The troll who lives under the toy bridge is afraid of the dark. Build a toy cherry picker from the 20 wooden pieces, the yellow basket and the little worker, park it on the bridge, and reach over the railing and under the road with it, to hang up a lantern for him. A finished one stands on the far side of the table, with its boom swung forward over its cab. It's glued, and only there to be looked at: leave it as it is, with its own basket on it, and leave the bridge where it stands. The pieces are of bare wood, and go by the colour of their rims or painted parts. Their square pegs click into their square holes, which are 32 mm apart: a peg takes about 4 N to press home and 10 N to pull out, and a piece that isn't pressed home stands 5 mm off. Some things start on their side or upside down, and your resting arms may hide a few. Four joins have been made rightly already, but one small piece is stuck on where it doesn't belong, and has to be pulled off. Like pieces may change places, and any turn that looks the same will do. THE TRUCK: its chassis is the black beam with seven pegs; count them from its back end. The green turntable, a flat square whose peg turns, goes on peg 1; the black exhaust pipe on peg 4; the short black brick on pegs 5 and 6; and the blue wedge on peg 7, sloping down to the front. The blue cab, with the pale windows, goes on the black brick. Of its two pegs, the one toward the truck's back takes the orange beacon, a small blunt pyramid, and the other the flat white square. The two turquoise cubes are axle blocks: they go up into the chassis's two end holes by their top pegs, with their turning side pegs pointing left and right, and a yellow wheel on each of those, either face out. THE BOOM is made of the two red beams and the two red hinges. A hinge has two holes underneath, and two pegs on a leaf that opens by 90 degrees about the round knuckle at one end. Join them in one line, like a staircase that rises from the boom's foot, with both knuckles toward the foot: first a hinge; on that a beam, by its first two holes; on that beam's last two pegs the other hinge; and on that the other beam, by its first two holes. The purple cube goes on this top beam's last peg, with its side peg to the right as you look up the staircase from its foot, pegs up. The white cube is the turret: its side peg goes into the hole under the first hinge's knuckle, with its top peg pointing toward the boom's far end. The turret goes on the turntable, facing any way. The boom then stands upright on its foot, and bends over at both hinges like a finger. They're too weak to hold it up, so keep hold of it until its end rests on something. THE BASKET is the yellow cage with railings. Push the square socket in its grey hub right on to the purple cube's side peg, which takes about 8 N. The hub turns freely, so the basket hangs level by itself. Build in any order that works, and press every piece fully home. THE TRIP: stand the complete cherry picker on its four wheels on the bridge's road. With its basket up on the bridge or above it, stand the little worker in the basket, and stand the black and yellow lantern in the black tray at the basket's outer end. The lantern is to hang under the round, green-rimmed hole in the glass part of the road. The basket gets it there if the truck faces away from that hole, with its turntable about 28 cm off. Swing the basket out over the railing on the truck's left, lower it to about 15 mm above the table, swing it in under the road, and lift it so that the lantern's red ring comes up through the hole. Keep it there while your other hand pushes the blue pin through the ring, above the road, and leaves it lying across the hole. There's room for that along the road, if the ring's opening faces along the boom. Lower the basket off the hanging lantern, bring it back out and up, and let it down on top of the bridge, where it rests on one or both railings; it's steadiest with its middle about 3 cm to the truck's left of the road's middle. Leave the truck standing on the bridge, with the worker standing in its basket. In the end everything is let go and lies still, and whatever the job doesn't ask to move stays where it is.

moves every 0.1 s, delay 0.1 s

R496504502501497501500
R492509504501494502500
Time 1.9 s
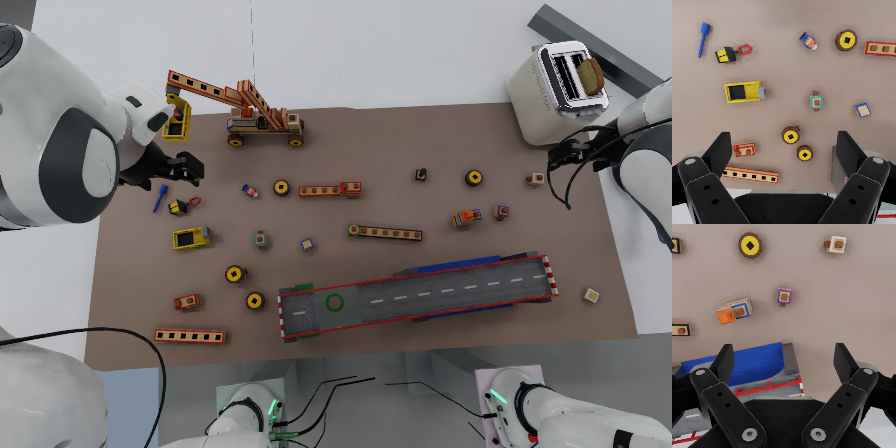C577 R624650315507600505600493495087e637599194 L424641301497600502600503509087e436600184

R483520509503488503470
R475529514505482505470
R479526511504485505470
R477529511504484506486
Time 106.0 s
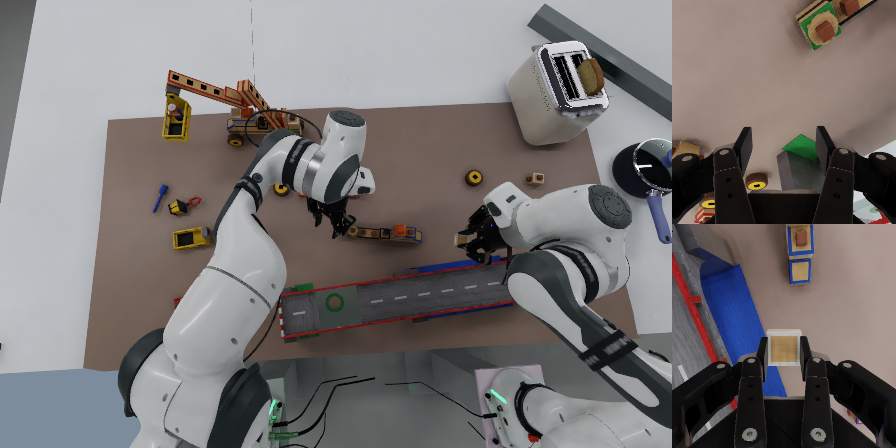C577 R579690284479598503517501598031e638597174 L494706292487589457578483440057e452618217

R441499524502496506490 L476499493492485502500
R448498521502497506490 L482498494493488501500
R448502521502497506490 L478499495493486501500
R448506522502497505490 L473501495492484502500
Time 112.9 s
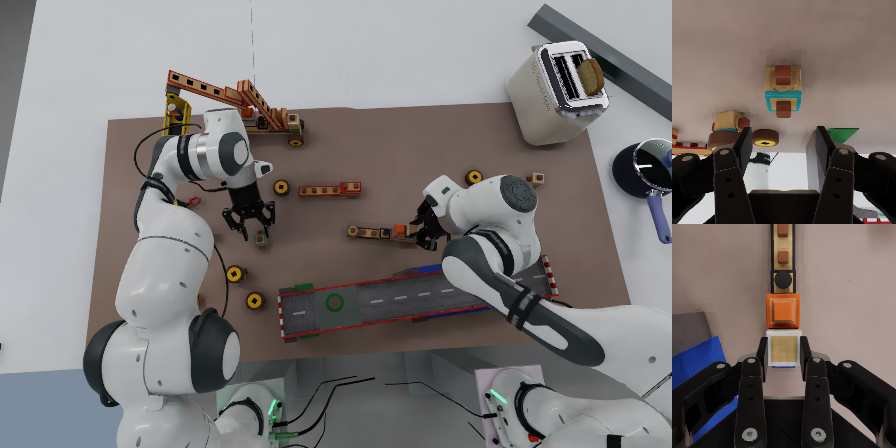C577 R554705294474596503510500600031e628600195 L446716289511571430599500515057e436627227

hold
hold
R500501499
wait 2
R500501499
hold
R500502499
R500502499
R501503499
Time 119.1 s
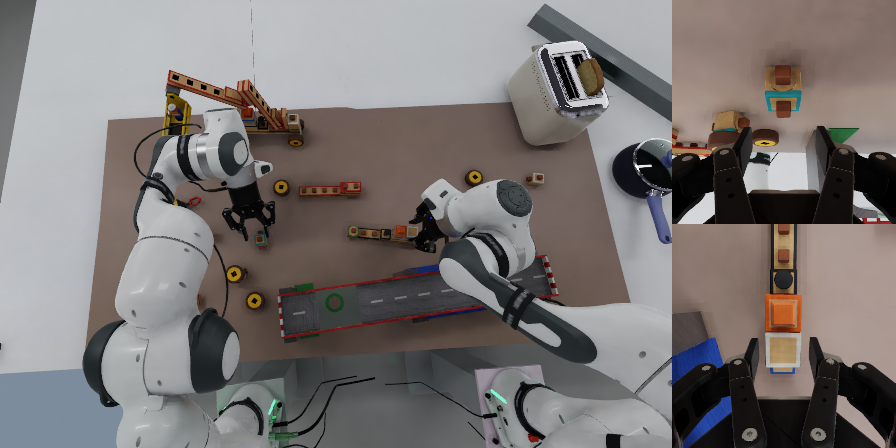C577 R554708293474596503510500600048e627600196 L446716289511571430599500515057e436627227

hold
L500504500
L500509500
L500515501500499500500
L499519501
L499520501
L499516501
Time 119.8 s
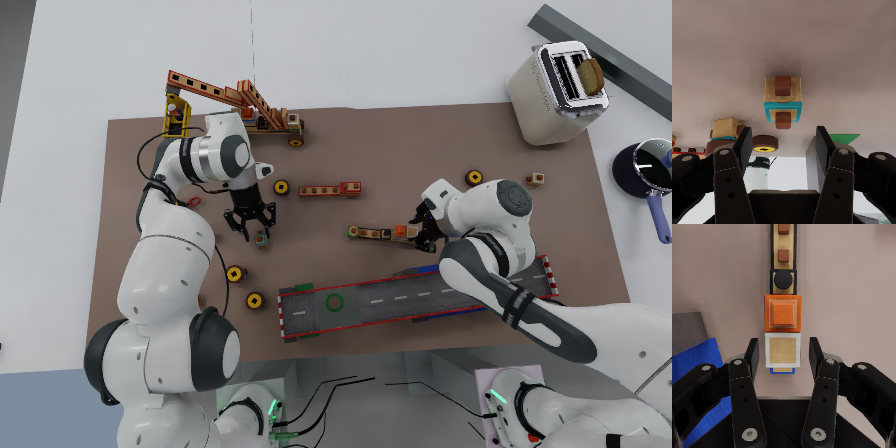C577 R554708293474596503510499600048e627600196 L446720289511571430599500515057e436627228

L499513501
L499510501
L499509501
L499510501
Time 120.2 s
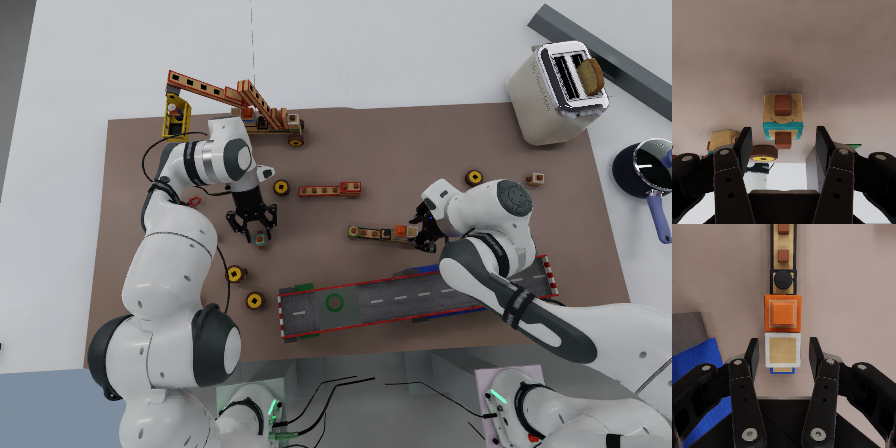C577 R554708293474596503510499600048e627600196 L446724289511570430599500515057e435629229

L499509501
L499509501
L499506501
L499504501
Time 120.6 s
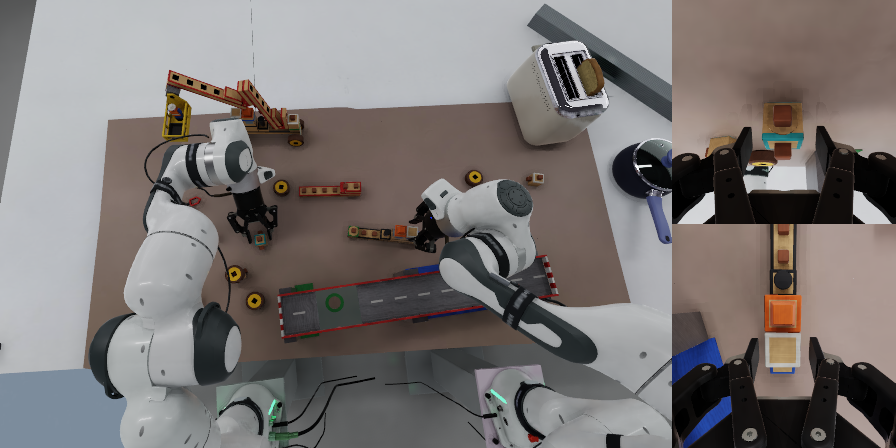C577 R554708293474596503510499600048e627600196 L446726289511570430599500516057e435629229

L499502501
L499502501
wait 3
L499500500500500500460
L499500500500500500460
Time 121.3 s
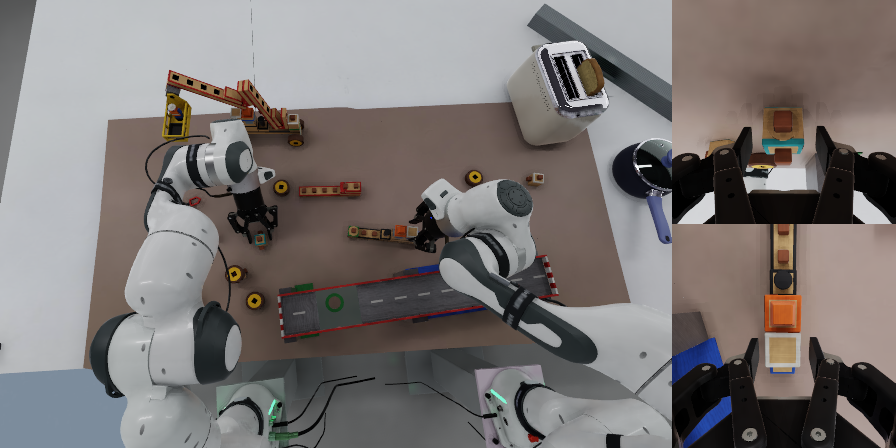C577 R554708293474596503510499600048e627600196 L446727289511571430599500516057e435630230

L500500500500500500460
L500500500500500500461
L500500500500500500468
L500500500500500500468
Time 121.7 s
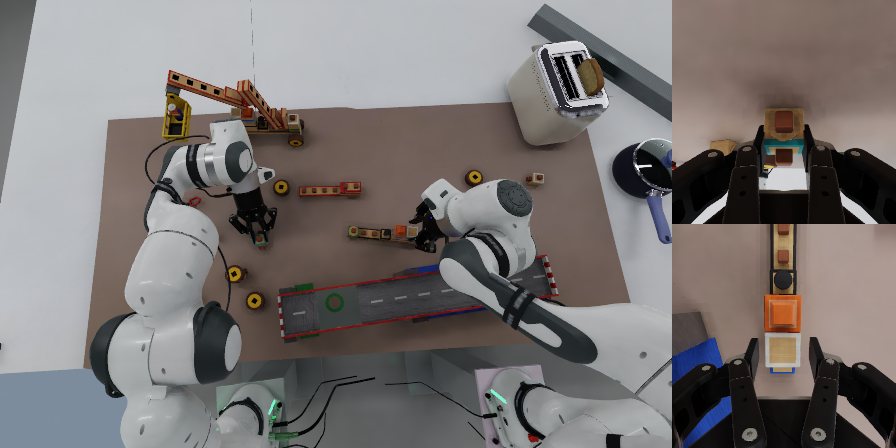C577 R554708293474596503510499600048e627600196 L446727289511571430599500516032e435630230

L500500500500500500468
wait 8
R501494500 L500495500
R501489500 L500489500500501499490
R500475500 L500482497502504497490
R500463499 L500475494504507494490
R497456500498500503500 L500472489507511490490
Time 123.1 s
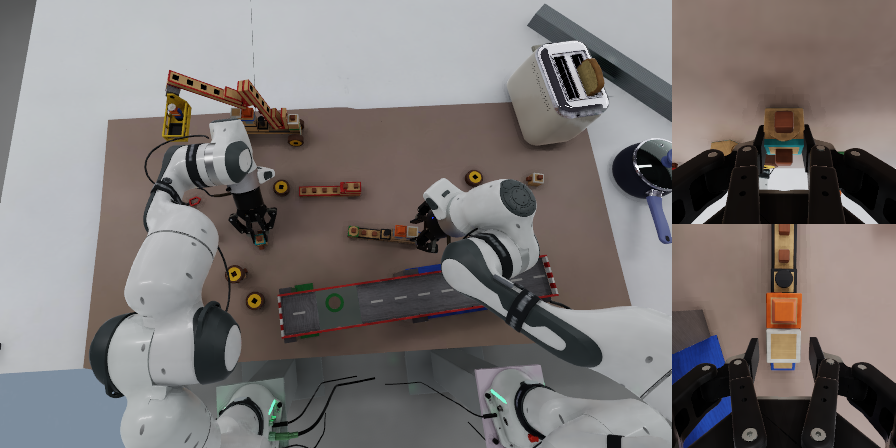C577 R554705293474596503509499600048e628600194 L446726289511571430599498514032e435629229

R495453502496500507500 L499472483509514487490
R490459503493500513500 L499475478511516486490
R485466504491500519500 L499478475512517485490
R483471505490499524500 L500480473512518484490
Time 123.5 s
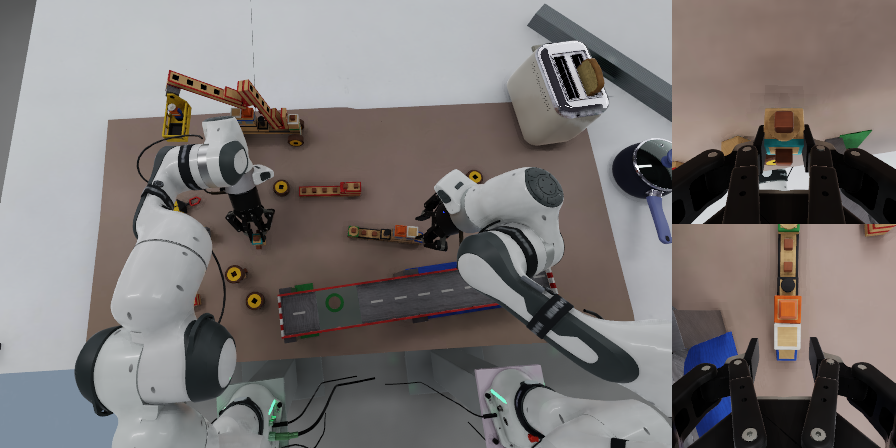C577 R554693292468595501509502600048e630599190 L446721288512575435599484499032e435623224

R482474505489498525500 L500481472512518484490
R481474505489498526500 L500482472512518484490
R479472506489498527500 L501483472513518484490
R478472508489498527510 L502483473513517483490
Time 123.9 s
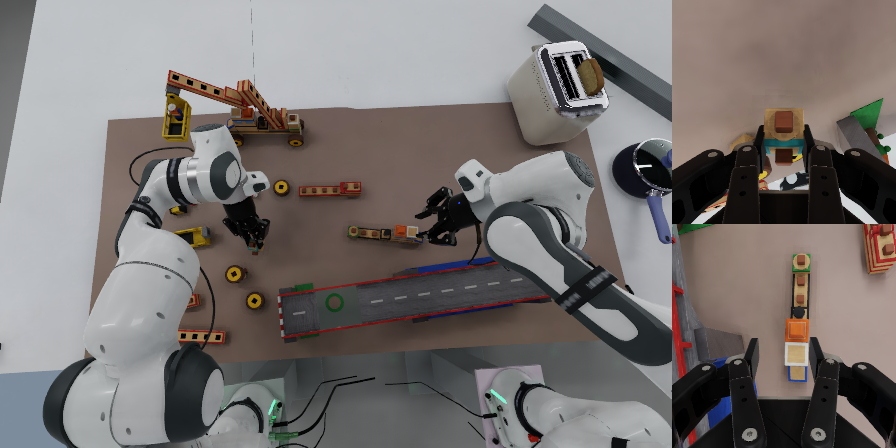C577 R552685291447585491506514599048e632598190 L445717283513580441593469478032e434615215

R477473509489498527510 L504482473513517483490
R477474511489498527510 L506482473513516482490
R477475513489498527500 L507482474513516482490
R477476514490498527500 L507483474513516482490
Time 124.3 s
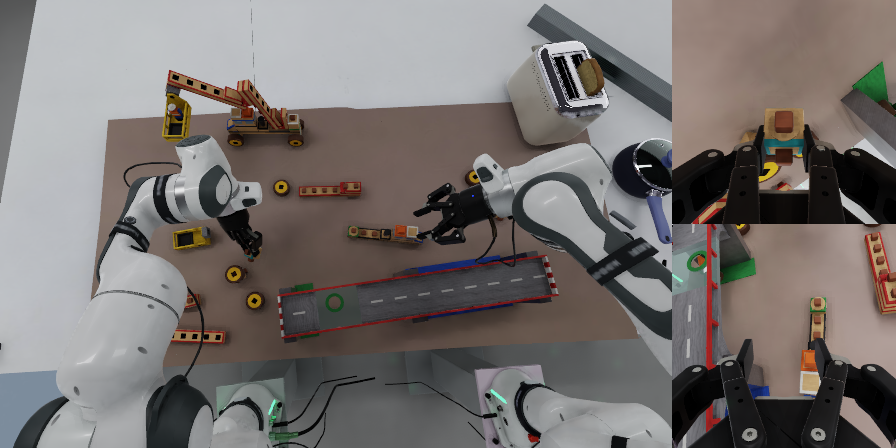C577 R548677290428568483500525597057e633599192 L443714278516584448580458457032e434608205

R478476515490498526500 L507484475513516482490
R481480515492499522500 L507487476513516482490
R483484515494499518500 L507489476513516482490
R486489515496499512500 L507491476513516482490
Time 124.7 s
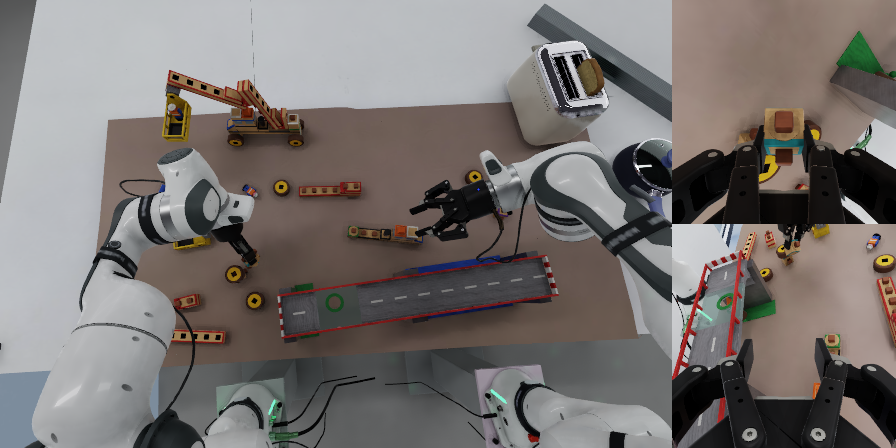C577 R545671290416549476492533594057e633600197 L443711273522586454562451438032e434604195

R488492513498499508500 L507491477513516482490
R489493513499500506500 L507491477513516482490
R490494513499500506500 L506491478514516482490
R490495512499500506500 L506492478514516482490
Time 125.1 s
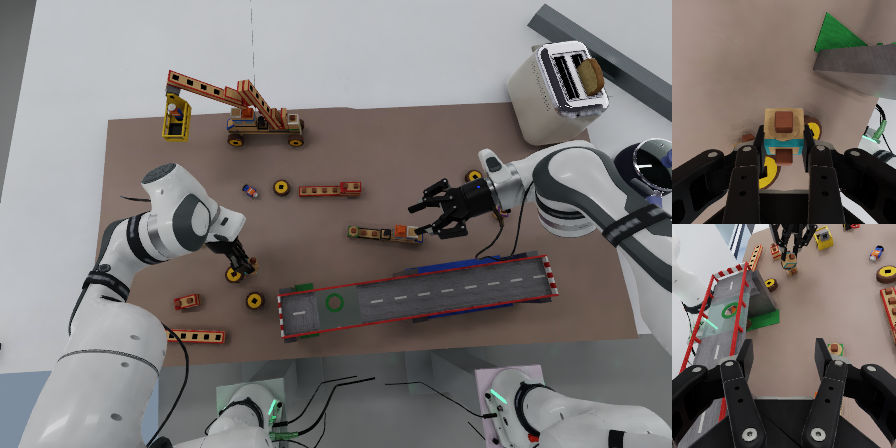C577 R544670291414545475490534594057e633600199 L443711268529586458539449423032e434601188

R491495512499500505500 L505492478514516483490
R492498511499500504500 L506492478514516483490
R495500508 L506492479514516482490
R496500505 L506493479514515482490
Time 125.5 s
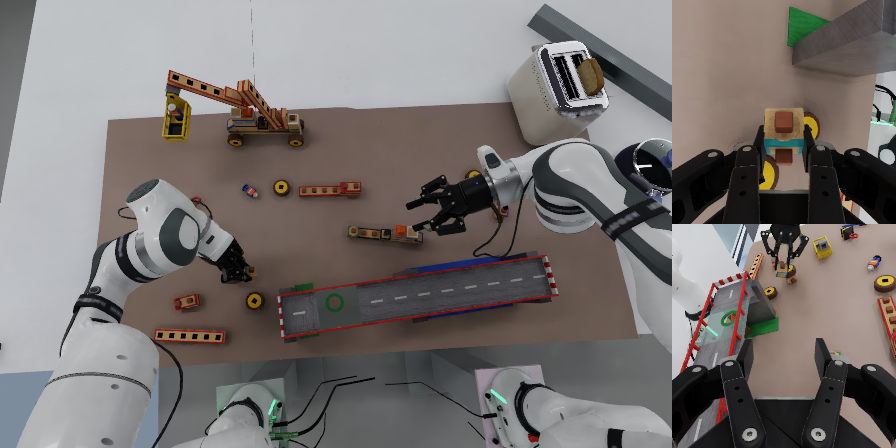C577 R542669293412541475489534593057e633601201 L443711262536585462515454412032e435600182

R498500501 L506493479513515482490
L506494480513515482490
R500498497 L507495480513516482490
R500498497 L507497480513516482490
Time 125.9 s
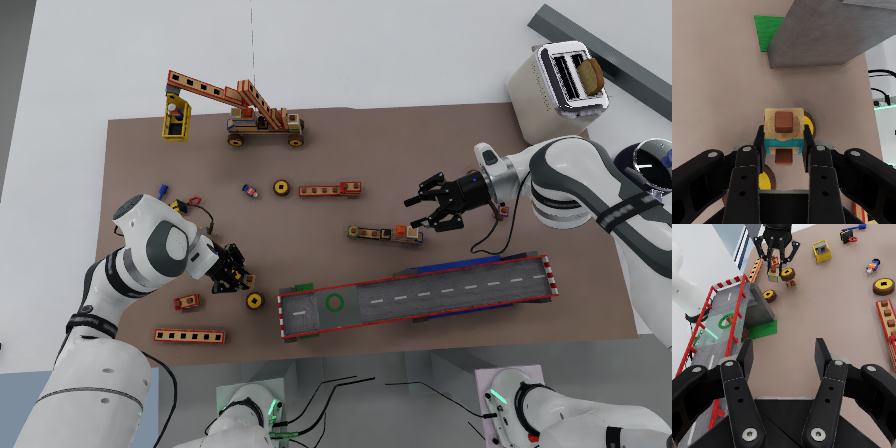C577 R542669295412540474488534593057e632602203 L443711258544582464494462408032e435599179

R500499497 L507498479513516482490
R501499497 L507498479513516481490
R501499497 L508498479513516481490
R501499498 L508498480512514482490
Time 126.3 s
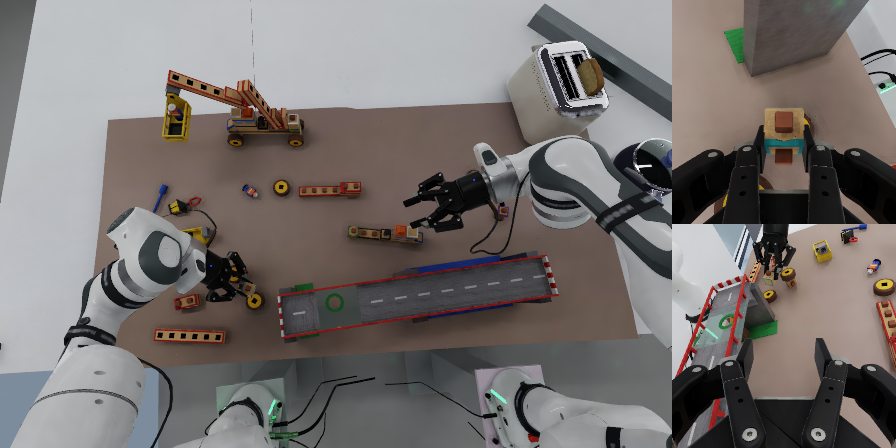C577 R541669294412540474488534593057e632602203 L442714253551578464468479408032e434599178

R501499498 L508498482510512484490
R501499498 L508497485508510487490
R502500498 L508497489506507489490
R501501498 L509497492504505491490
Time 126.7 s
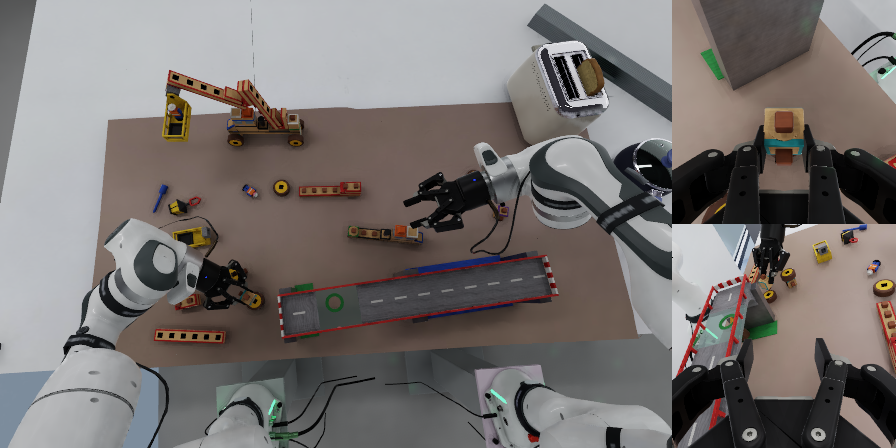C577 R541668294412540474488534593057e632602203 L442716248556574463453492412032e433599178

R501502498 L508499493504504492490
R501502498 L508498495502502493490
R501502498 L507499497501500494490
L507499500501499495490
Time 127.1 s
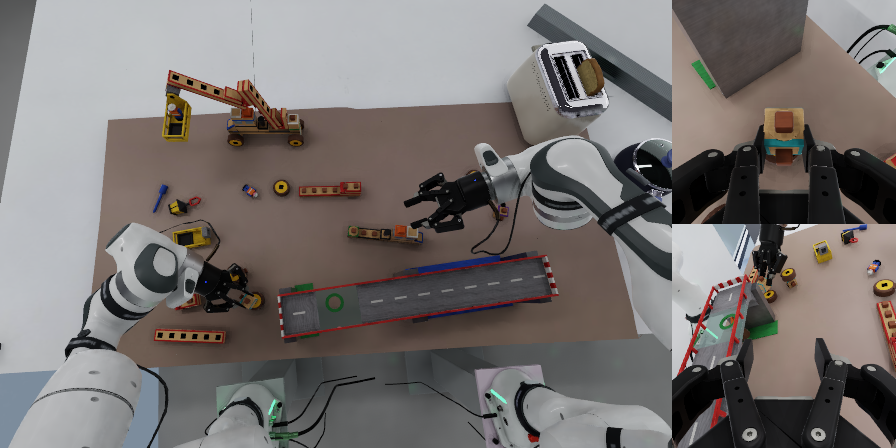C577 R542669294412540474488534593057e632602203 L442717246557573463448498415032e433599178

L507499501501499496490
L507498502500499496490
L506498502500498496490
L506498502500498496490
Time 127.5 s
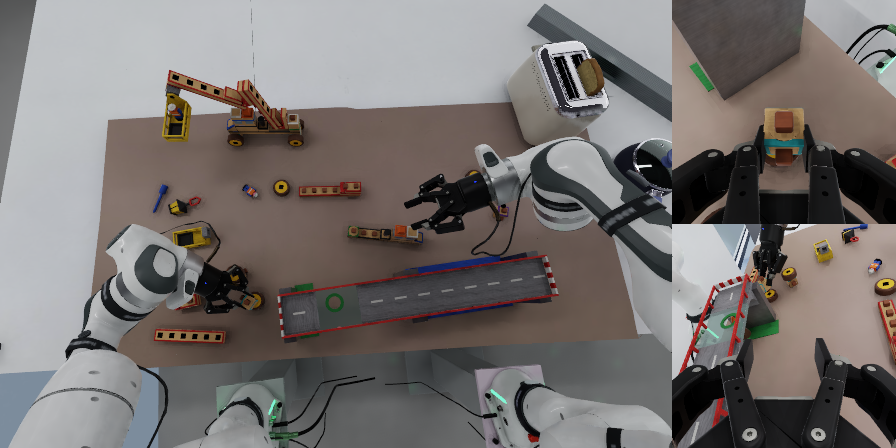C577 R542669294412540474488534593057e632602202 L442718245558573463447498415032e433599178

L506498502500498496490
L506498502500498497490
L505498501
L504498501
L503498500
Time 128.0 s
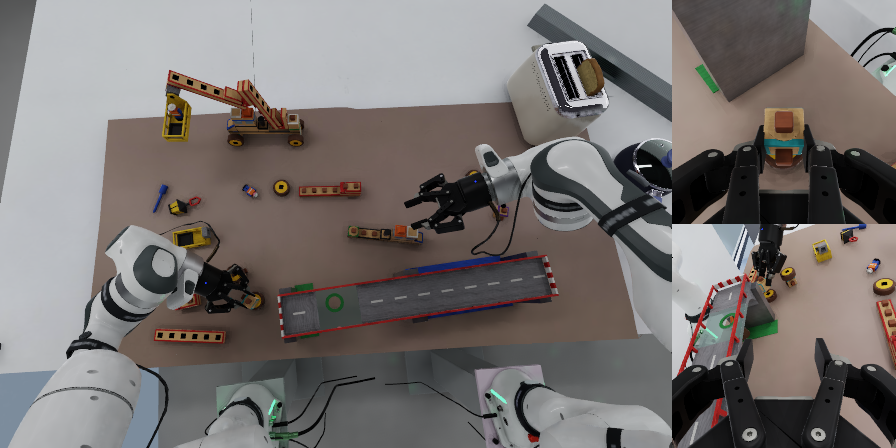C577 R542669294412540475489534593057e632602202 L443717246560571464449500414032e433599178

L502499500
hold
hold
hold
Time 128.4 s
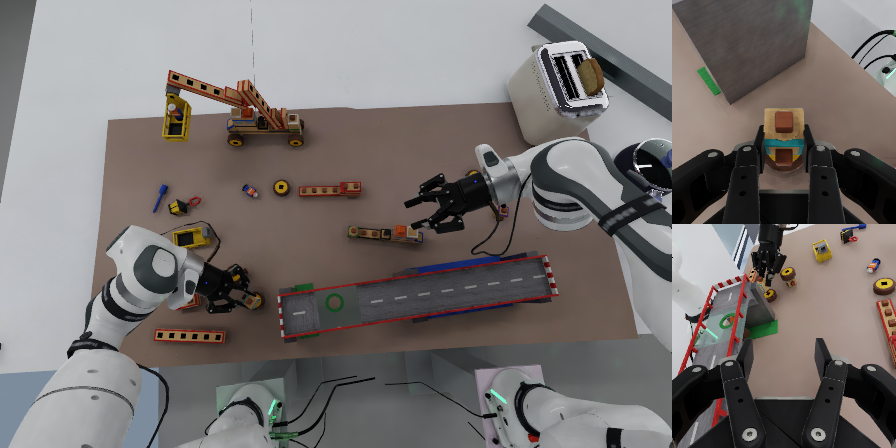C577 R542669294412540475489534593057e632602202 L444717246561571464449500414032e433599178

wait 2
L499500500
L498501500500501500490
L499503500
L499505500
L499505500
L499504501
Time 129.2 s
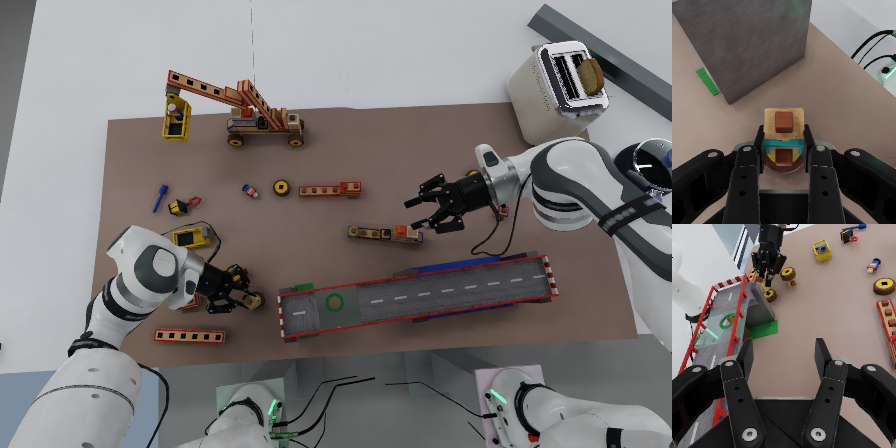C577 R542669294412540475489534593057e632602202 L444718246561571463448500414032e433599178

L498503501
L498502502
L498501502
L498501502
L498501502
L498501502
L498501502
L498501502
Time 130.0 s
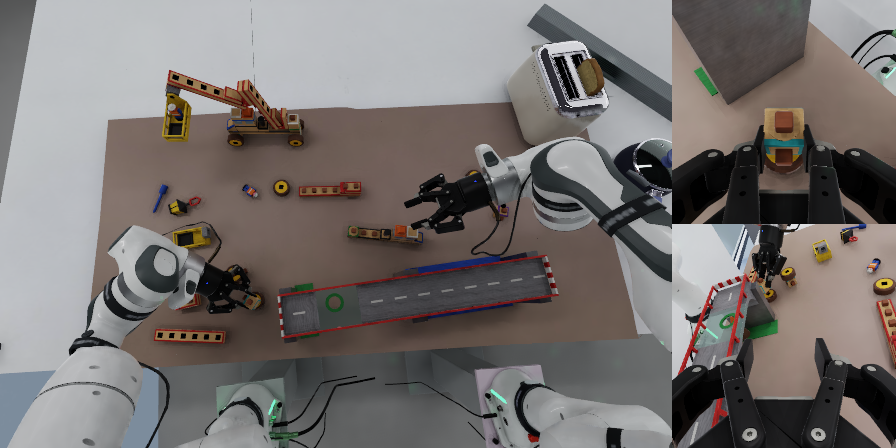C577 R542669294412540475489534593057e632602202 L444718245561570463448500414032e432599179

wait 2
L499502500
L499503499
L500503499
L500503499
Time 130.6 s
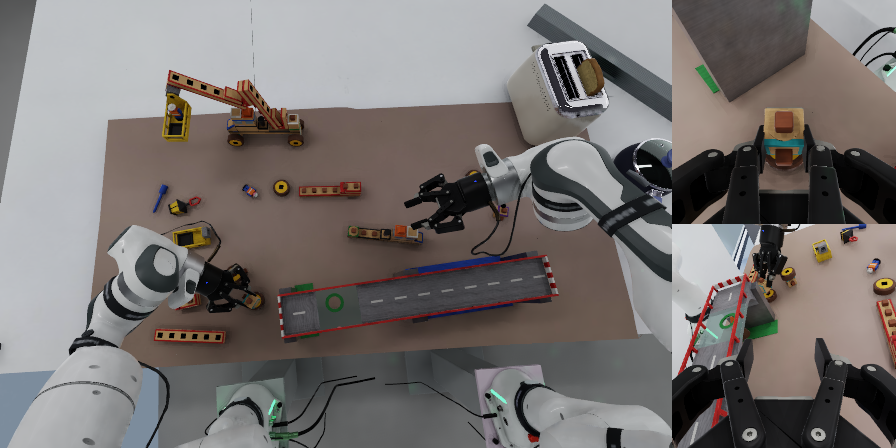C577 R542669294412540475489534593057e632602202 L444719246561571464448500414032e432599179

L500503499
L500502499
L500502499
L500502499
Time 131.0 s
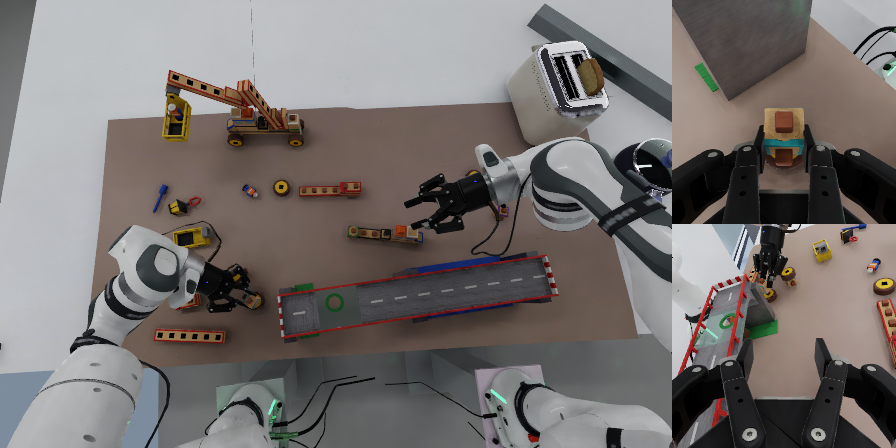C577 R542669294412540475489534593057e632602202 L444719246561571464448500414032e432599180

L500502499
L500502498
L500502498
L500502498
L500502498
L500502498
L500502498
L500503498
L500503498
L500502498
hold
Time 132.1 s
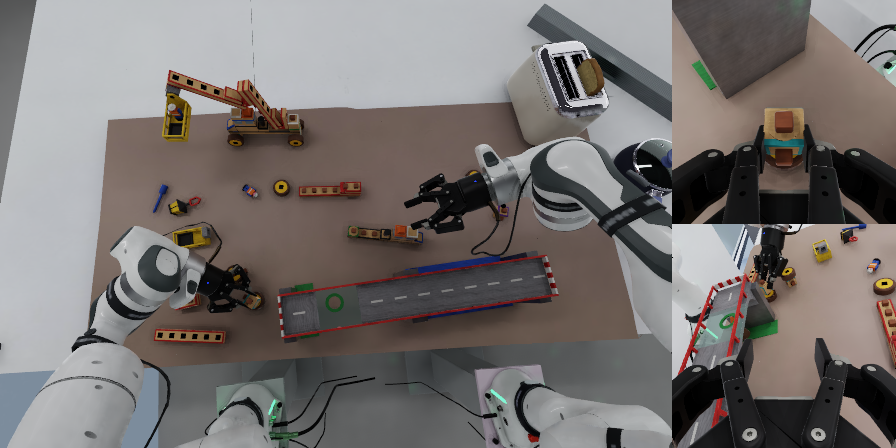C577 R542669294412540475489534593057e632602202 L443720246560571464448500414032e432599180

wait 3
L500501500
L500503500
L500505500
L499506500
L499508500
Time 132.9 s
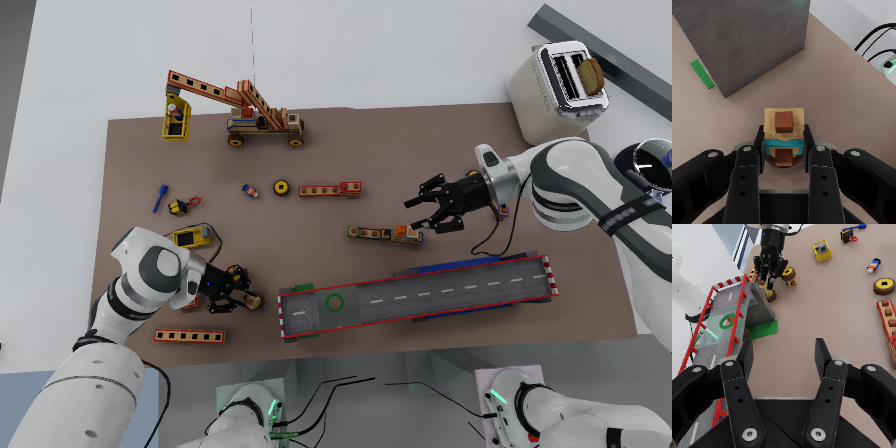C577 R542669294412540475489534593057e632602202 L443721246560571464448500414032e432599180

L499510500
L499511500499500501490
L498512500
L498512500
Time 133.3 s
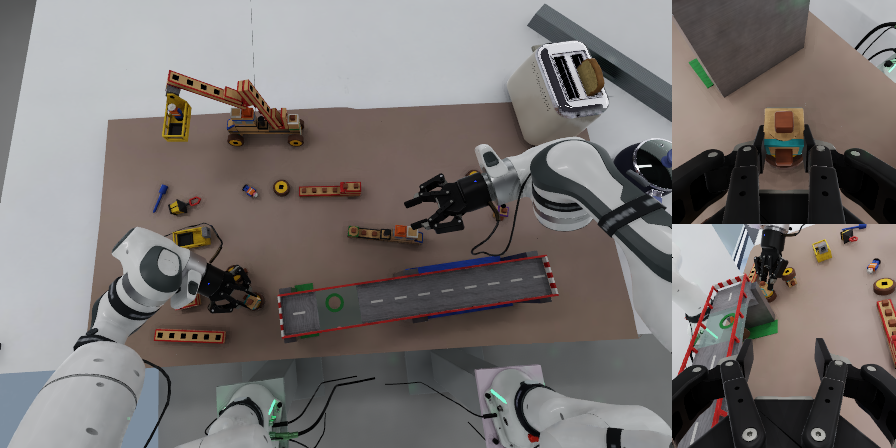C577 R542669294412541475489534593057e632602202 L443722246560571463448500415032e432599181

L498512500500500502490
L498511499
L498512499
L498512499
L498512499
L498512499
L498512499
L499509499
L499506500500500501490
L500503500
L501501500500500500490
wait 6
L501501500500500500515
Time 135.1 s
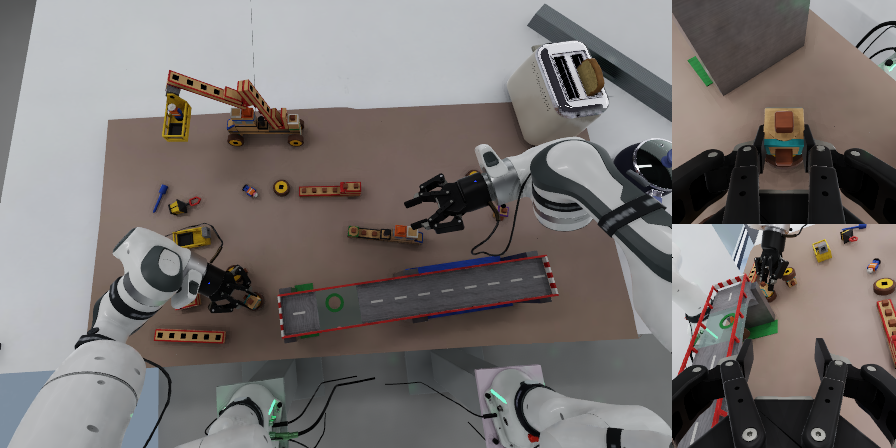C577 R542669294412541475489534593057e632602202 L443722246560571463448500415032e432599181

L501501500500500500515
L501501500500500500515
L501501500500500500510
hold
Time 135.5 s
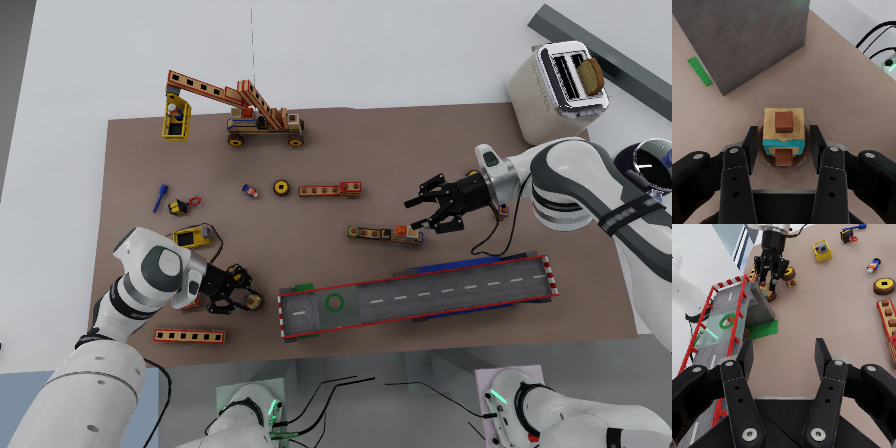C577 R542669294412541475489534593057e632602202 L443722246560571463448500415047e432599181

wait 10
L500493500
L500487500
L500473501
L500459501
L498453502500497504500
L496453502500494509500
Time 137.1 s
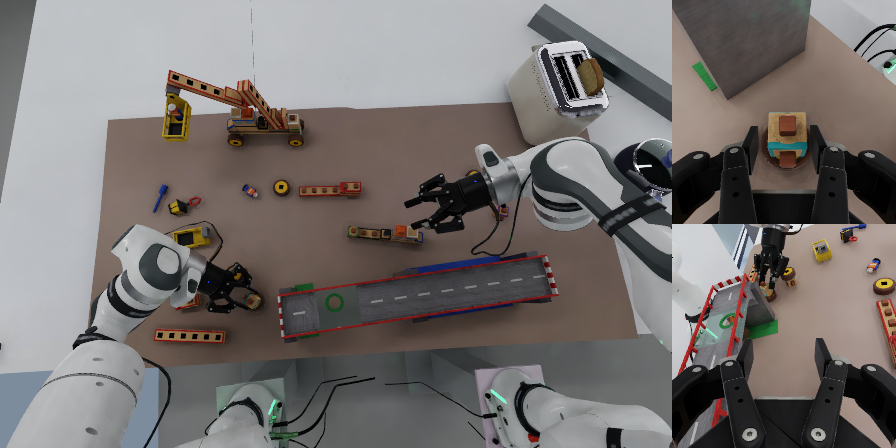C577 R542669294412541475489534593057e632602202 L444720246560570463447500415047e432599181

L494463501500490516500
L493473500499488520500
L493482501500486523500
L493489502500485525500
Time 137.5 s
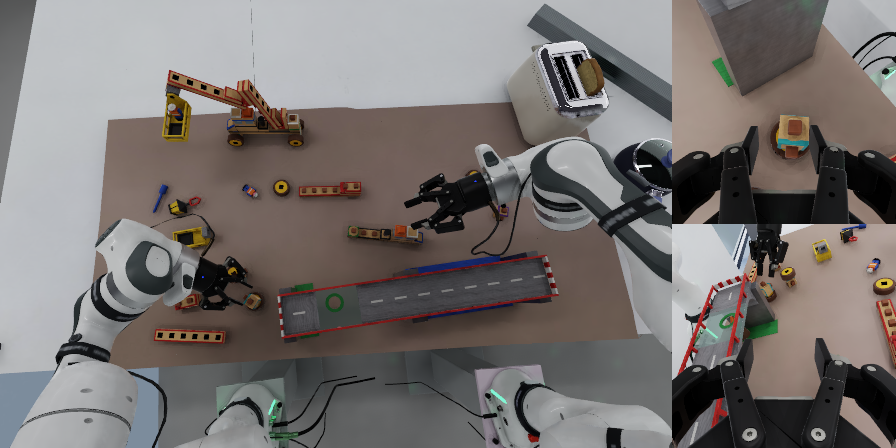C577 R542669294412541475489534593057e632602202 L442711250555577468456494410047e435598173

L493493501501484526531
L492494501501484526531
L492494501501483527530
L491494501501483527516
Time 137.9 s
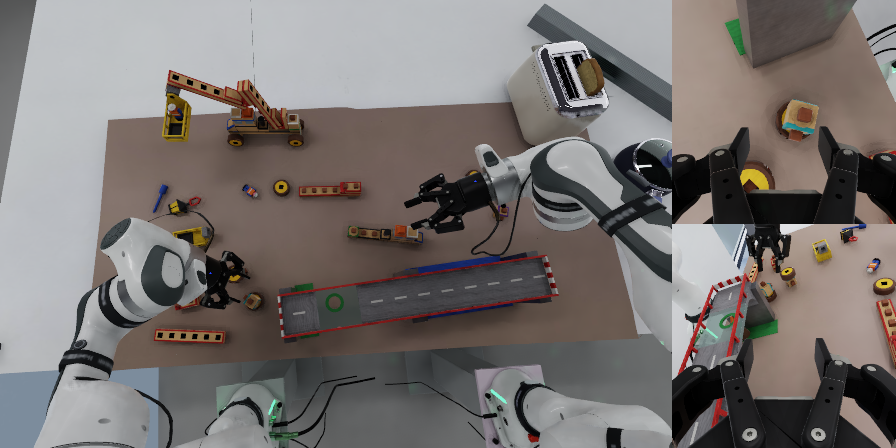C577 R542669294412541475489534593057e632602202 L440710253539588475472485405068e438598166

L490493501502483526500
L489493502502483526500
L487493502502483526500
L487493502502483526500
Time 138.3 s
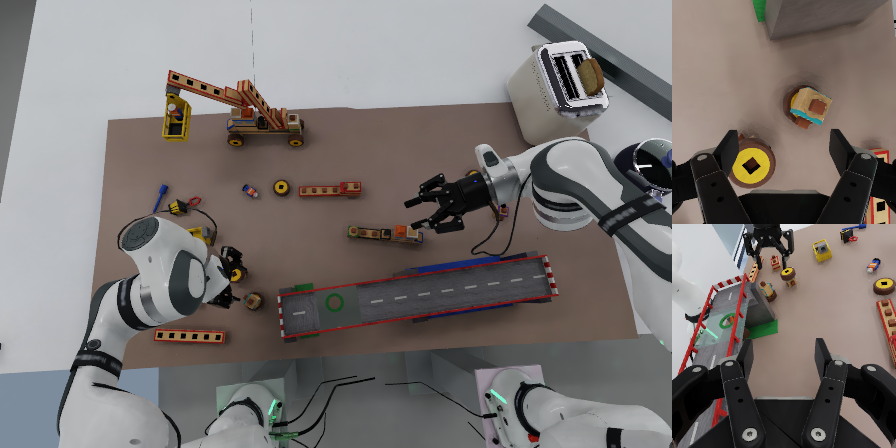C577 R542669294412541475489534593057e632602202 L439710256522595479488481403078e441598162

L486493503502483526500
L484493503502483527500
L483492504502482527500
L482491505502482526500
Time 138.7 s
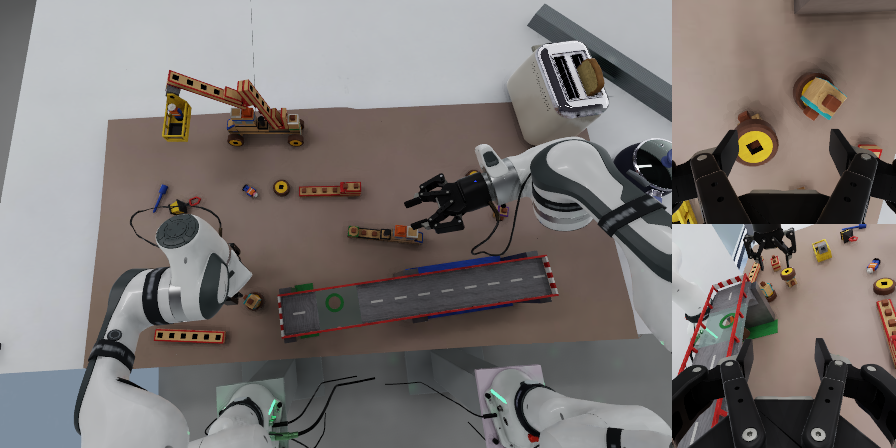C577 R542669294412541475489534593057e632602202 L437711258499598481510481402078e444598161

L482490508503482526500
L482491510502482526500
L483494511502482526500
L485497512500482525500
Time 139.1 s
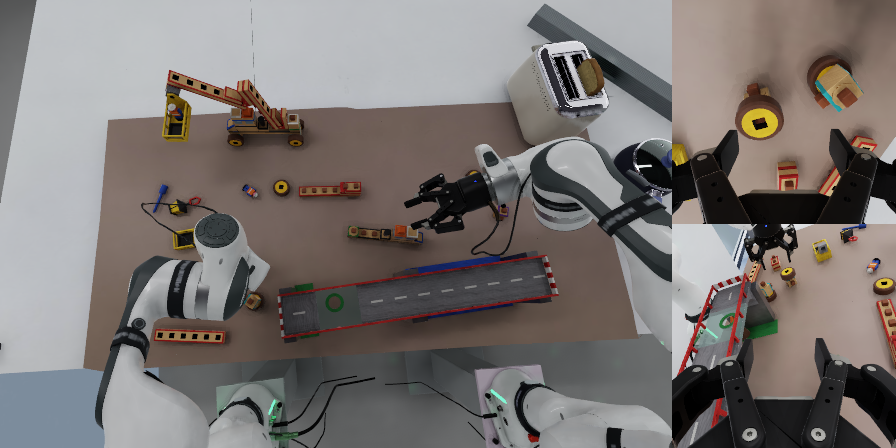C577 R542669294412541475489534593057e632602202 L434709260477596482529489405078e447598162

L487502511499485520500
L489505511499487515500
L489506509499490512500
L489505507499491510500
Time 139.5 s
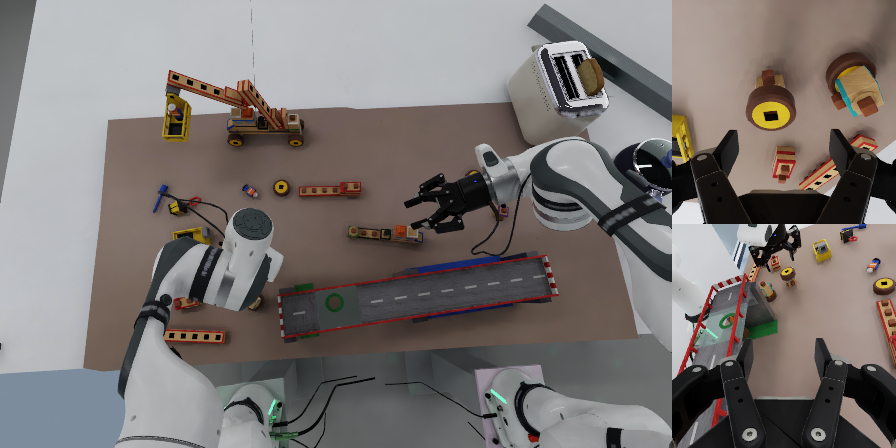C577 R542669294412541475489534593057e632602202 L433711262463590479542496409078e447598168

L490503505499493508500
L491502504500494507500
L491501503500495506500
L491499503500496506500
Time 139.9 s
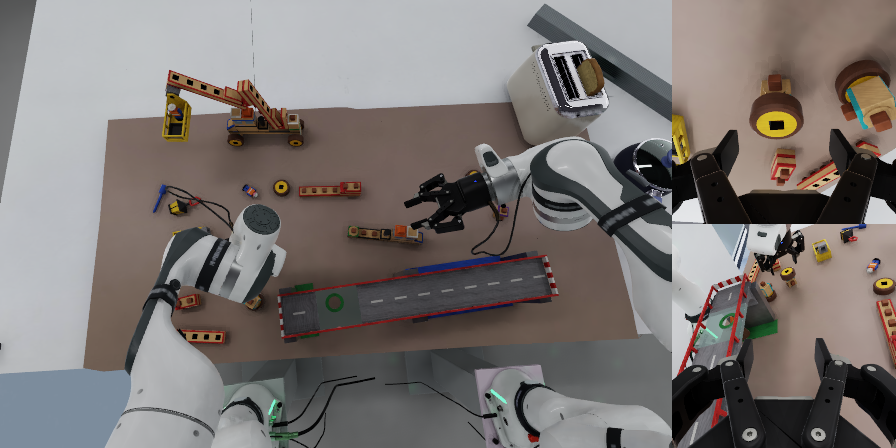C577 R542669294412541475489534593057e632602202 L432715263459588477545498411078e445598174

L492496503500496505500
L492495503501496504500
L492494503501497504500
L492493503501497504500
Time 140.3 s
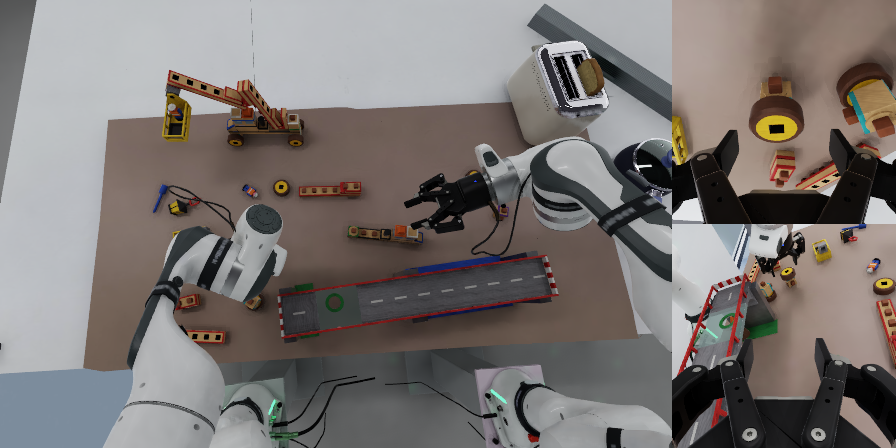C577 R542669294412541475489534593057e632602202 L432716263459588476546498411078e445599175

L492493503501497504500
L493494502500497503500
L496496501500498502500
L498498501
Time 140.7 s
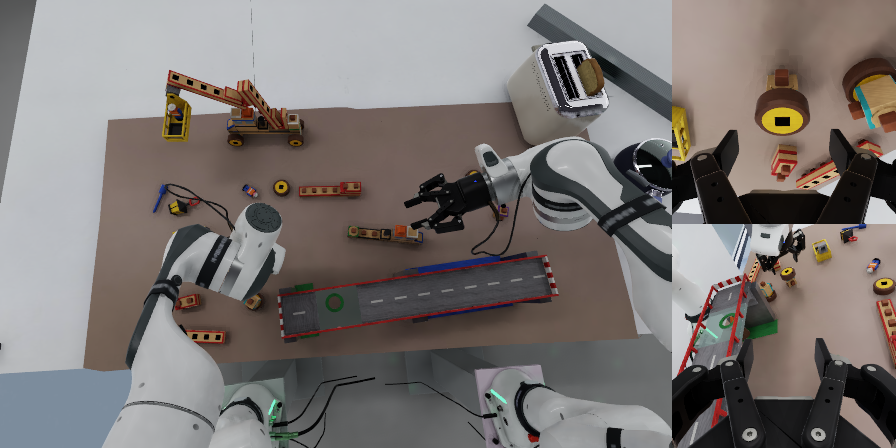C577 R542669294412541475489534593057e632602202 L430714264457587476548500412078e445599175

hold
hold
hold
hold
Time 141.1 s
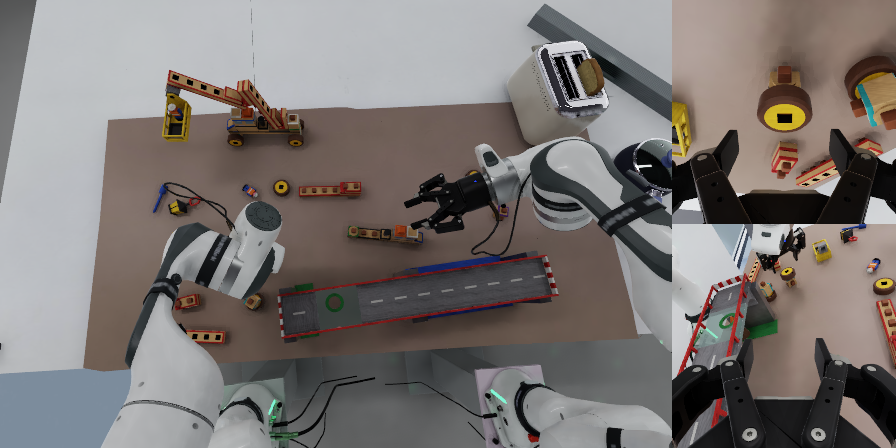C577 R542669294412541475489534593057e632602202 L430714264456587476549500413078e445599175

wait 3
L501501498
L501502497500501500500
L502507496
L502510496500502500500
L502512496
L501514496
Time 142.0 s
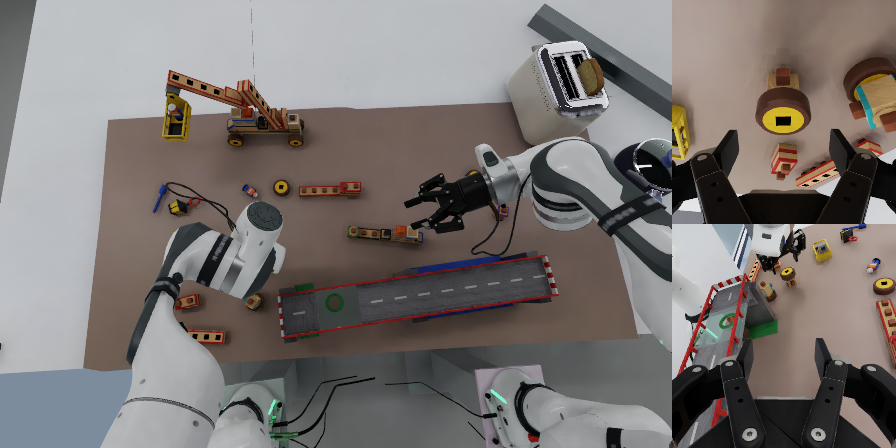C577 R542669294412541475489534593057e632602202 L430715264456586475548500412078e445599176

L501514497
L501515499
L501513499
L501512499
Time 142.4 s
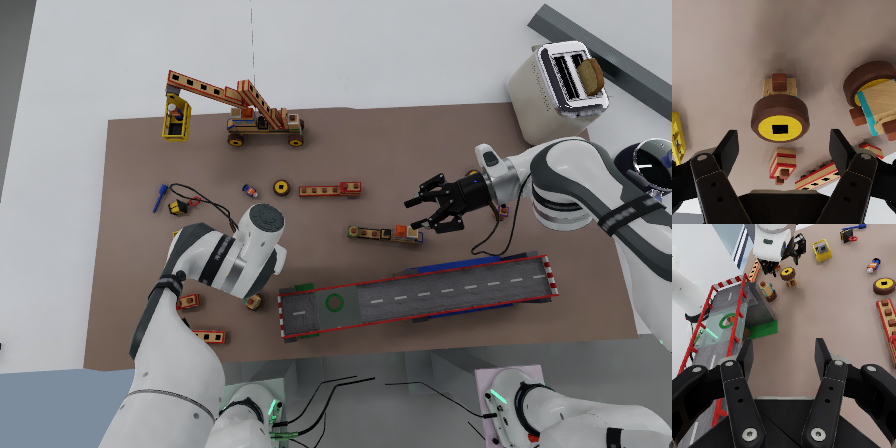C577 R542669294412541475489534593057e632602202 L430717263456586475548499412078e444599177

L501511499
L501509499
L501507499
L501506499
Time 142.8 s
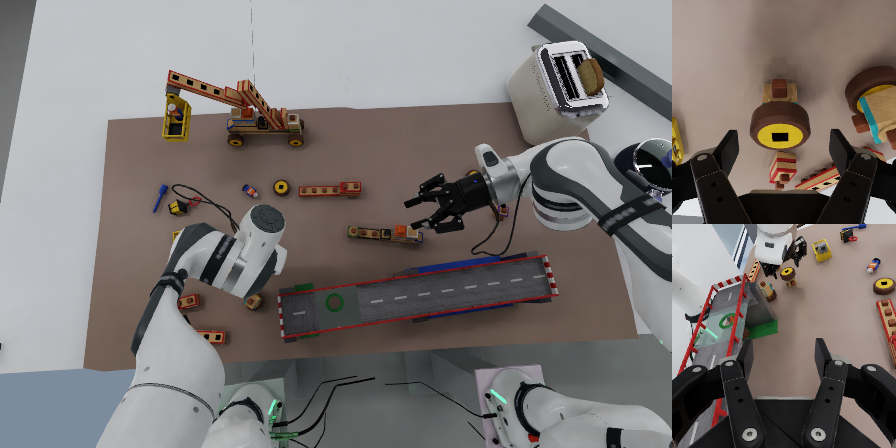C577 R542669294412541475489534593057e632602202 L430719263456586475548499412078e443599179

L501505499
L501504499
L500502498
hold
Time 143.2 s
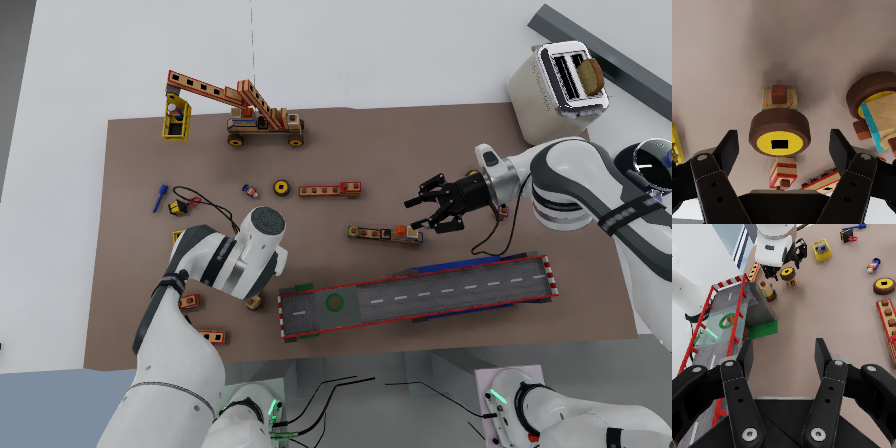C577 R542669294412541475489534593057e632602202 L430721263456587476547499412078e443599179

L500498499
L499497500
L499497500
L500497499
L500497499
L500497499
L499497499
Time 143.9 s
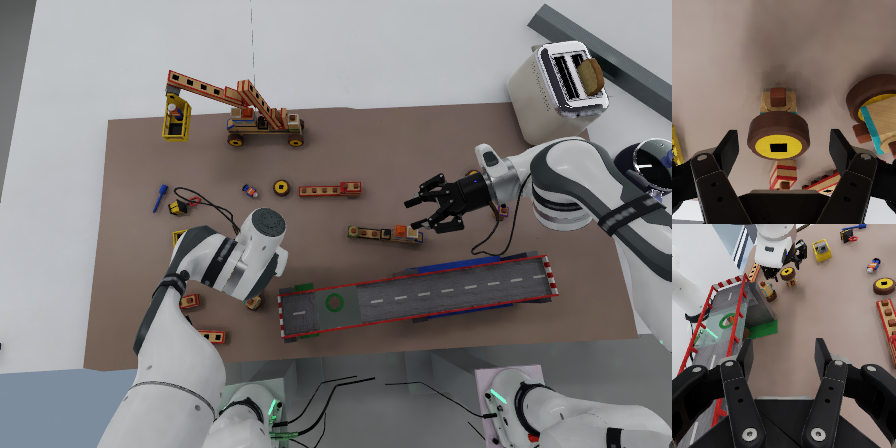C577 R542669294412541475489534593057e632602202 L431721263456587476547500412078e443599179

L499497499
L499498499
L499499498
L499500498
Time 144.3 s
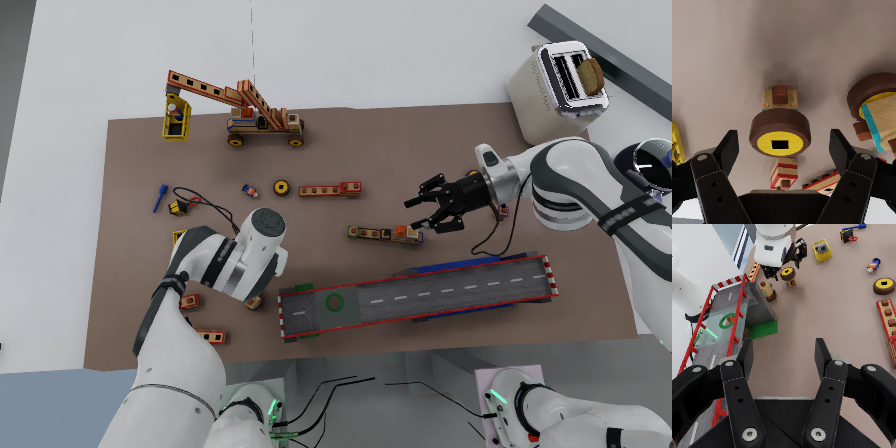C577 R542669294412541475489534593057e632602202 L430720263456587477547500412078e444599178

hold
hold
hold
L501500500499501500460
